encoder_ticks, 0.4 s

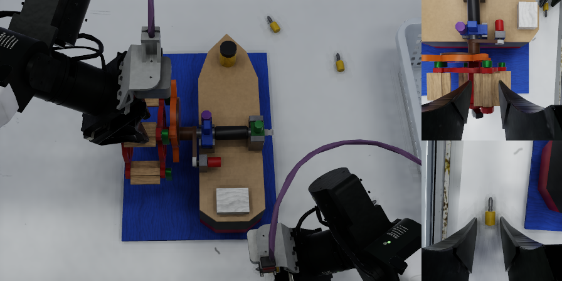R joints 36 70 25 -19 -39 -51, 129 -104 20, -10 71 -70, 99 12 -1, 30. L joints -20 94 83 -58 45 58, 294 94 187, 0 -75 -66, -100 -3 4, 33. Camera 4 4 860, 37 0 -93, 2 -100 1
2463,2844,2333,1831,1607,1465,30,1822,3113,2992,1384,2560,2712,33

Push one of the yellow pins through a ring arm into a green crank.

2467,2849,2331,1844,1603,1483,30,1819,3093,2978,1414,2553,2703,33
